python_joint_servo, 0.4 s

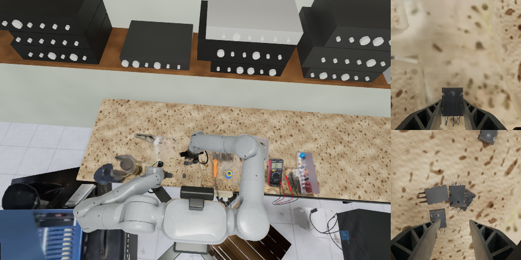R joints 3 -83 -41 -78 -18 -30 27, 393 58 51, -3 25 -97, -31 92 25, 28. L joints 95 -28 -54 -128 -100 32 63, 283 207 37, 34 -1 -94, -1 -100 0, 18. Camera -89 15 1324, 48 1 -88, 6 -100 2
right.servo_j([0.047, -1.454, -0.724, -1.356, -0.316, -0.518, 0.465])
right.gripper.move(0.028)
left.servo_j([1.663, -0.492, -0.935, -2.242, -1.748, 0.561, 1.105])
left.gripper.move(0.018)

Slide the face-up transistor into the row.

right.servo_j([0.036, -1.536, -0.740, -1.271, -0.286, -0.572, 0.536])
left.servo_j([1.663, -0.491, -0.935, -2.242, -1.748, 0.561, 1.104])
left.gripper.move(0.014)
